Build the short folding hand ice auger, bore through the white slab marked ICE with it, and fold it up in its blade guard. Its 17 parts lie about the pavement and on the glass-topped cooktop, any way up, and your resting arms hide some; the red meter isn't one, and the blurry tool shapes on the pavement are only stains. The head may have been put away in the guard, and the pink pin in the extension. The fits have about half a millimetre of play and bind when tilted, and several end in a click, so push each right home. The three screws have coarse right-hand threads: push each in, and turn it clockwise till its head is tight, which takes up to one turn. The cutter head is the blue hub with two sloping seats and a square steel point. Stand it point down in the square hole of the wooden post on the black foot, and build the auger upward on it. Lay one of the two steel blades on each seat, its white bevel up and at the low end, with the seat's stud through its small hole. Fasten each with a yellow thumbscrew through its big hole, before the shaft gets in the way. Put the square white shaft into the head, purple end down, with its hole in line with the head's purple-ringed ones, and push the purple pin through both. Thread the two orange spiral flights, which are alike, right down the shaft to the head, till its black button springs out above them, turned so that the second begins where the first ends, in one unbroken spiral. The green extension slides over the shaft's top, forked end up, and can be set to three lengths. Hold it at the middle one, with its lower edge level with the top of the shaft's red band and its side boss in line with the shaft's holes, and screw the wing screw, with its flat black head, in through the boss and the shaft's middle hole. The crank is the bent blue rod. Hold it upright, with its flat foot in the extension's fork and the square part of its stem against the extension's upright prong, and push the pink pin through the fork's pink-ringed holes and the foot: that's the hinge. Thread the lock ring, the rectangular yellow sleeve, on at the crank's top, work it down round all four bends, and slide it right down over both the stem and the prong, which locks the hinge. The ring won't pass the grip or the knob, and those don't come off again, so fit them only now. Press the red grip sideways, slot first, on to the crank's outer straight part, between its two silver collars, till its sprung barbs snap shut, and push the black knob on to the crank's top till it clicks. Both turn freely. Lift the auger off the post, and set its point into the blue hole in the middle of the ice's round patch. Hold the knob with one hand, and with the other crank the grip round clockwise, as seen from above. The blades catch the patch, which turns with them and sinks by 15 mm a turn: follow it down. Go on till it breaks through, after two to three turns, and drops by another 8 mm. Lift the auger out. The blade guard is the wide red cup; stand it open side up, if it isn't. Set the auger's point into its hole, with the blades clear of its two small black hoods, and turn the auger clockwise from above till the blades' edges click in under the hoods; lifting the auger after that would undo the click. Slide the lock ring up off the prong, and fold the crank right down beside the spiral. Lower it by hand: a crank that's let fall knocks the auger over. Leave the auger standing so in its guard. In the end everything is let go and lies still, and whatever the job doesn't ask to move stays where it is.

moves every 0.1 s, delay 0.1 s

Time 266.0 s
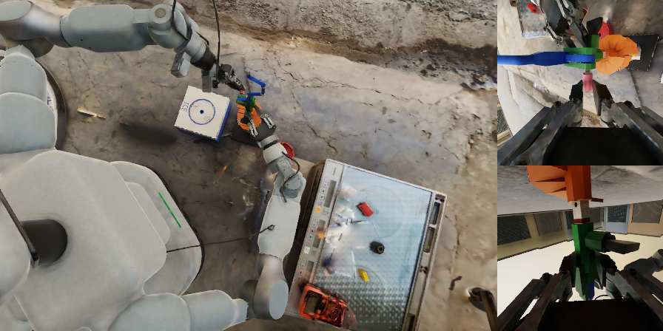C584 R498725330456499590410497456027e507694181 L495718338560575473426565518014e358662354

R506498504 L499501491
R506498504 L499501491
R506498503 L499501490
R506498503 L499501490
R506498503 L499501490
R506498503 L499501490
R506498503 L499501491
R506498503 L499501490
R506498503 L499501490
R506498503 L499501490
R506498503 L499501490
R506498504 L499501489497502496490
R507497504 L499500488495503493490
R506497504501502500490 L497501488499503503490
R505497503 L497501492505502513490
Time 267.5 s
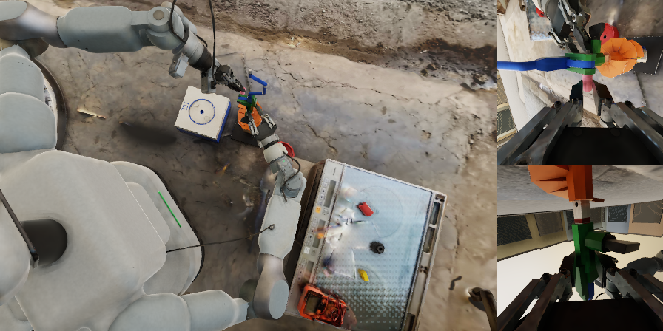C584 R499725330456499590410496456026e507694182 L495718337563572471429568517014e356661354

R507496503 L500500492502501502490
R507496503 L500500491496499487490
R504498503 L496503491496500499490
R504497503 L495504491500503515490
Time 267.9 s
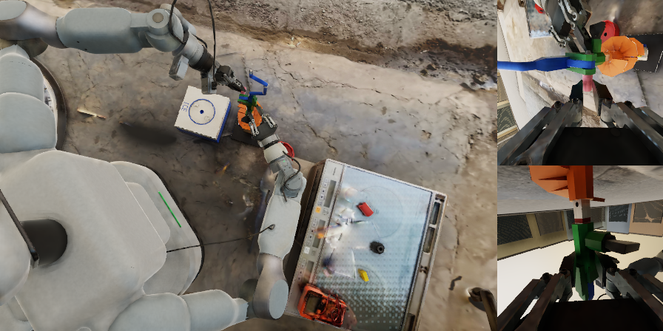C584 R499725331457498590410497457026e506694182 L495718337563572473429568517014e356661354

R507496502 L501501491499504503490
R508497502 L502500491495504487490
R503498502 L496503490497502494490
R503498502 L495503491501500506490
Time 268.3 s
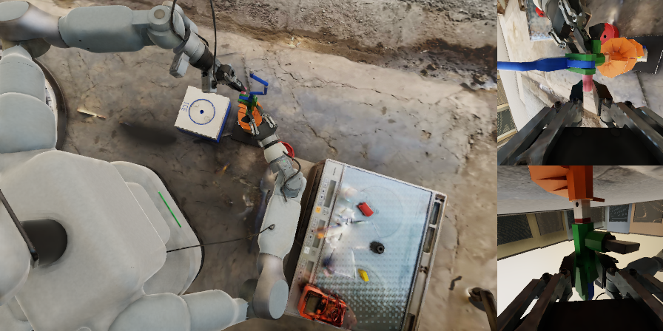C584 R499725331457498590410497457026e506694182 L496718337563571471430569517014e357662354

R505497502 L498501491501501506490
R505497502 L499501491
R505497502 L498502491
R506497502 L498502491
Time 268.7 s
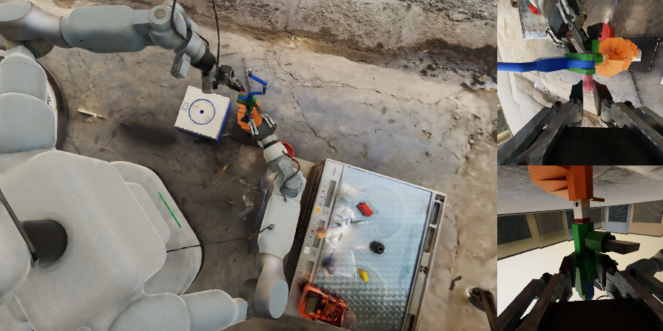C584 R499725331457498590410497457026e506694182 L495718337560575473426565518014e359663354

R506497502 L498502491
R505497502 L498502491
R505497502 L498502491
R506497502 L498502491
R506497502 L498502491
R505497502 L498502491
R505497502 L498502491
R505497502 L498502491
R506497502 L498502491
R505498501500502500514 L499501493499502500514
R504498500500501500509 L499501496499501500510
R501499499500500500507 L500501499500500500507
R493501498 L500500504
R491502498 L501500505
